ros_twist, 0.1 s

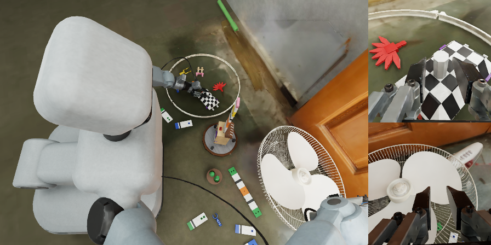R 668 -201 553, 57 9 -82, 16 -99 0, 21. L 331 508 76, 88 -8 -48, -12 -99 -5, 31. Camera 159 -190 1290, 1 38 -93, 100 -3 0

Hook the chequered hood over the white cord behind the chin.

right_twist: {linear: {x: 0.000, y: 0.000, z: 0.000}, angular: {x: 0.00, y: 0.00, z: 0.00}}
right_gripper: {position: 0.020}
left_twist: {linear: {x: 0.000, y: 0.000, z: 0.000}, angular: {x: 0.00, y: 0.00, z: 0.00}}
left_gripper: {position: 0.028}
